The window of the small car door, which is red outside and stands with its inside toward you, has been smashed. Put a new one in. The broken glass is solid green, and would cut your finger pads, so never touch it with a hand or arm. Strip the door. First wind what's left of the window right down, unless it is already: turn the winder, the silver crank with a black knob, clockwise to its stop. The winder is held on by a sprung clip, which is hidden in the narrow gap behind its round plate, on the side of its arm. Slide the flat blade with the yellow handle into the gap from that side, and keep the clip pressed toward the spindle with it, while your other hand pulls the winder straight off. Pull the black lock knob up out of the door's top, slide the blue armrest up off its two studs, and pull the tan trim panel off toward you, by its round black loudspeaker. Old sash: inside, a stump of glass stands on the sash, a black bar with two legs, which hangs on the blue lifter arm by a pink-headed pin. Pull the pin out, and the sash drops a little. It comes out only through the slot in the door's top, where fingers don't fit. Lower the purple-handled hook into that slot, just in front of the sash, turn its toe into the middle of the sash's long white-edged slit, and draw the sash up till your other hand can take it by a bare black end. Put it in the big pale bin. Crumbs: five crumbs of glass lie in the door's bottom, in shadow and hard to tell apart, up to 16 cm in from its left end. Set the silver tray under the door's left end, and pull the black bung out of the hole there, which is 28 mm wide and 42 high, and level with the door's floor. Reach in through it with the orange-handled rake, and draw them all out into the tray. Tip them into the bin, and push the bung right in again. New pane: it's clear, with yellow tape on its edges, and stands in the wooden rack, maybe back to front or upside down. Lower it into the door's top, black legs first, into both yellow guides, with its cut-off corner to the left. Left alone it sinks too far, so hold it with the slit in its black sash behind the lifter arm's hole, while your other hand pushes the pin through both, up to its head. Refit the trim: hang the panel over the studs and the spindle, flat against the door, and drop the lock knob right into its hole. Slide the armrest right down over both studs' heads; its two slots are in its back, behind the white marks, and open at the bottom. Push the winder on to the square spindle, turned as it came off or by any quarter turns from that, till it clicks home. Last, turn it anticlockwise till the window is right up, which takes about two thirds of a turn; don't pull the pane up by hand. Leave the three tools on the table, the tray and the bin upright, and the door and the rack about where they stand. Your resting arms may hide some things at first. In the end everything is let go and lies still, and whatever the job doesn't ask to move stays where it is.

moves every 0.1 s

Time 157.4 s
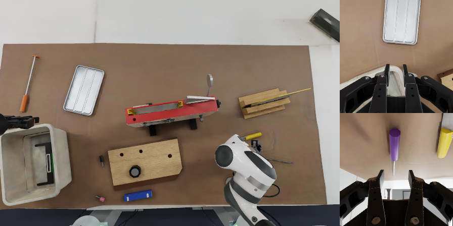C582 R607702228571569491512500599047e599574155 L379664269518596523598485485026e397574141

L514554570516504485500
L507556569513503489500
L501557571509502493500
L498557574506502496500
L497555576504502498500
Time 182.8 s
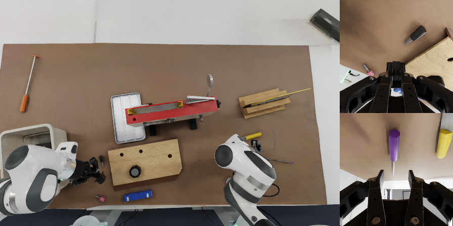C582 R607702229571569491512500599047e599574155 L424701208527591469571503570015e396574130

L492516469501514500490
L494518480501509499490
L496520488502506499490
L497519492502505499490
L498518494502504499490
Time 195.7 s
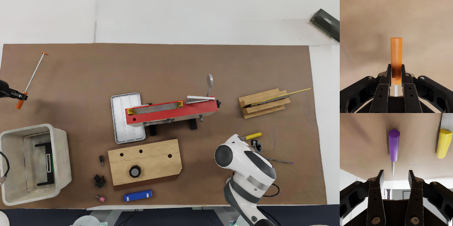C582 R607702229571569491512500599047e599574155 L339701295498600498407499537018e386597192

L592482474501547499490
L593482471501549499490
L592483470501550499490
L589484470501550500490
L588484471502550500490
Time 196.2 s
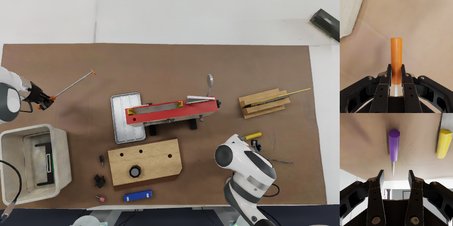C582 R607702229571569491512500599047e599574155 L373695290498600498444501583018e395587181

L579488469502545500490
L570491466502539499490
L549498457501526500490
L533504449502516500490
L520509443502507500490
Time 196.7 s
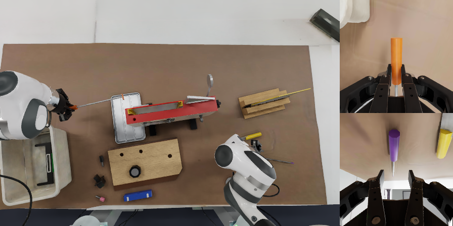C582 R607702229571569491512500599047e599574155 L396693279497600498475501597018e400581170

L514511438502503499490
L511510441502500499490
L512508446
L513505455503498499490
L513503462503497499490
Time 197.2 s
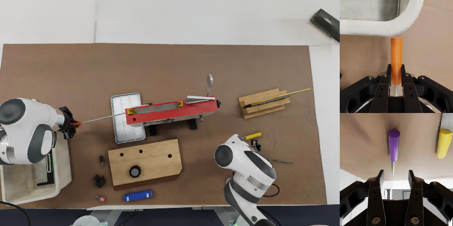C582 R607702229571569491512500599047e599574155 L399697262497600497475502597018e401577158

L513502467503497500490
L513501470503497500490
L513501471503497499490
L512502472503497499490
L509501478503498499490
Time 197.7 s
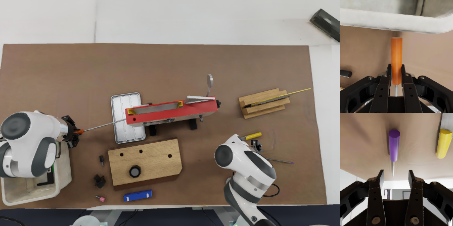C582 R607702229571569491512500599047e599574155 L402698254497600498470501596018e402575151

L507500484
L506499489
L506499492
L506499493
L504499495
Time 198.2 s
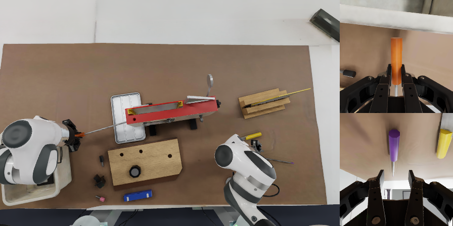C582 R607702229571569491512500599047e599574155 L403698251497600500470500595018e402574148

L503499497
hold
hold
L500501502
L500501502
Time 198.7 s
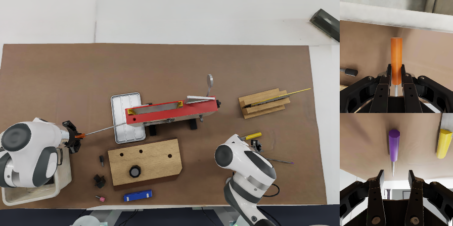C582 R607702229571569491512500599047e599574155 L404698250498600501469499595018e402574146

L500501502
L499501502
L499501502
L499501502
L499501502
L499501502
L502501503
L505502504
L507502505500502499490
L509503505
L506503505
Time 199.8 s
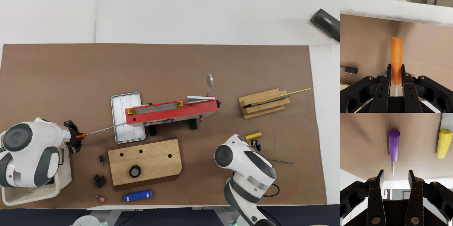C582 R607702229571569491512500599047e599574155 L406698251499600501470499595018e402574146

L504503504
L503502504
L502501504
L504501504
L506501504
L508502504
L509502504
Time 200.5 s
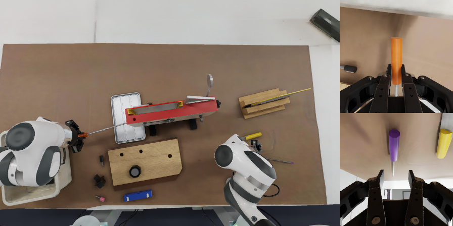C582 R607702229571569491512500599047e599574155 L407698251499600501470499596018e402574147

L508501502
L507501501
L505501500
L505501499
L505501499
L505501499
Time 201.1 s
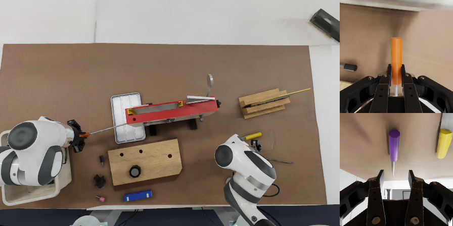C582 R607702229571569491512500599047e599574155 L408698251499600501471499596018e403574147

L506500501499501500490
L506500503499502500490
L506500505
L506501506499503500490
L505501507499504500490
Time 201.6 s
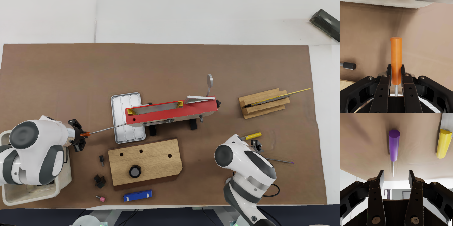C582 R607702229571569491512500599047e599574155 L410698252499600501473499596018e403574148

L505501507499505500490
L504501508499505500490
L505501508499504500490
L504501506499503500490
L503501504
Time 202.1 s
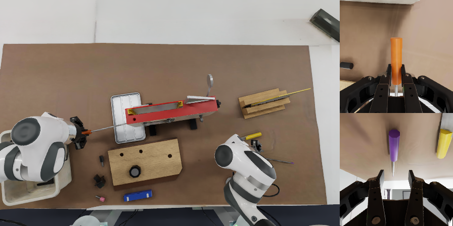C582 R607702229571569491512500599047e599574155 L410698255499600501476499597018e403575150

L503500502
L502500501
L502500501
hold
hold
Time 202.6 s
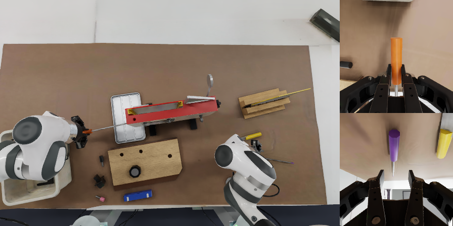C582 R607702229571569491512500599047e599574155 L411698255499600501477498597018e403575150

hold
L498500498
L498499498
L498499499
hold
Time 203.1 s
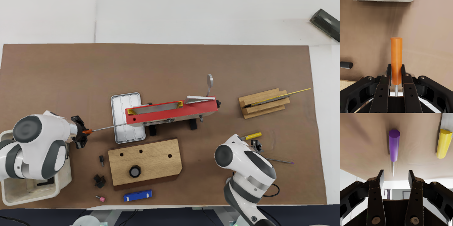C582 R607702229571569491512500599047e599574155 L411699255499600500477499597019e403575151

hold
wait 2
L502499503500502500490
L504499506500503500490
L506499510501504500490
L508500512501505500490
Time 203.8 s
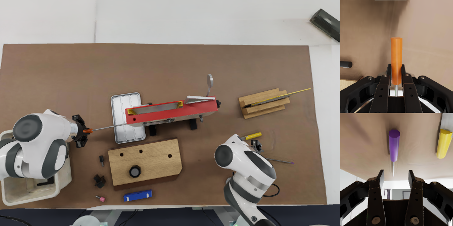C582 R607702229571569491512500599047e599574155 L412698256499600501480499598019e403575152

L509501512500505500490
L511501512500505500490
L516502511
L520502509
L524502507
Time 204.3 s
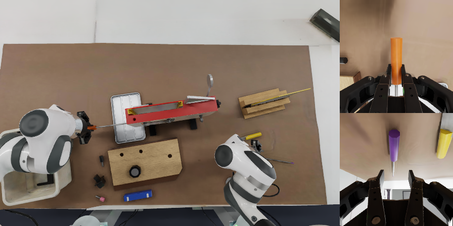C582 R607702229571569491512500599047e599574155 L417698260500600501486499599019e404576155

L526502506
L527501505
L527501505500497500490
L527501505500496500490
L526501505500496500490
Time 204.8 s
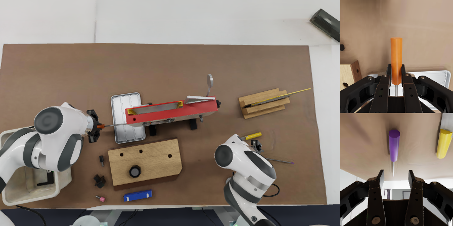C582 R607702229571569491512500599047e599574155 L426698261500600501488499599019e405576157

L526502505500496500490
L526502505500497500490
L527502505500497501490
L527502506500497501490
L527501506500496501490
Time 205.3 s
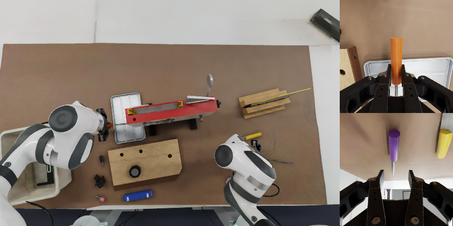C582 R607702229571569491512500599047e599574155 L436698263501600501488499599019e407577160

L526501506500496501490
L524501506500497501490
L522502506500497501490
L519502506500497502490
L516502505501497502490
